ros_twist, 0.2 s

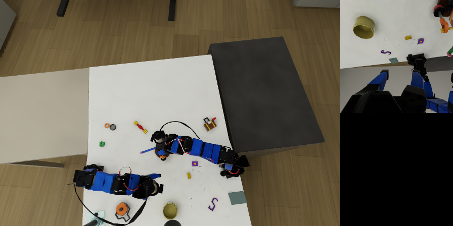R 99 -9 150, 20 58 -79, 93 -35 -2, 44. L -50 17 195, -14 -66 -74, 98 -21 1, 43. Camera -25 -43 894, 33 -1 -94, -8 -100 -1

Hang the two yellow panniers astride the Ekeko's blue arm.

right_twist: {linear: {x: 0.013, y: -0.009, z: 0.018}, angular: {x: 0.04, y: -0.01, z: 0.00}}
right_gripper: {position: 0.044}
left_twist: {linear: {x: 0.091, y: 0.055, z: 0.077}, angular: {x: 0.02, y: -0.01, z: 0.28}}
left_gripper: {position: 0.032}
